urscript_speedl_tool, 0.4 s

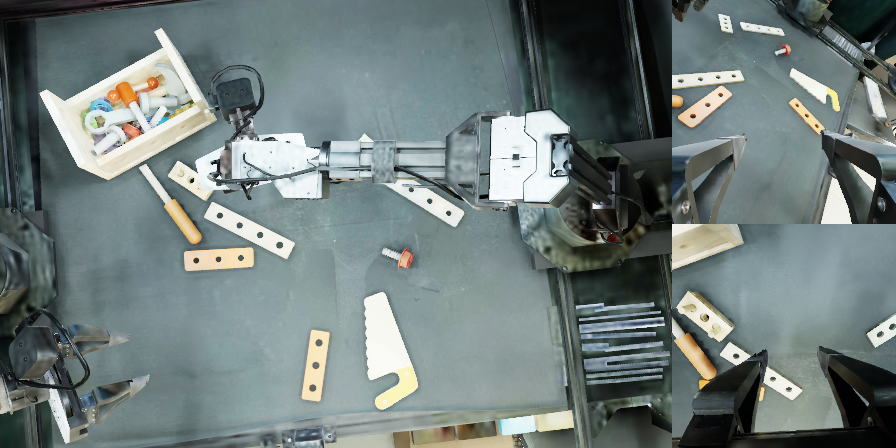R -111 1002 172, -5 99 14, 97 2 25, 46. L -263 901 -98, 83 49 27, 49 -43 -76, 61. Camera 1097, 0 100 9, 100 0 0

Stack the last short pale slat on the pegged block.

speedl(in_tool([-0.015, 0.163, 0.017, -0.17, 0.03, 1.08]), a=5) # right
rq_move(63) # right
speedl(in_tool([0.000, 0.000, 0.000, 0.00, 0.00, 0.00]), a=5) # left
rq_move(0) # left
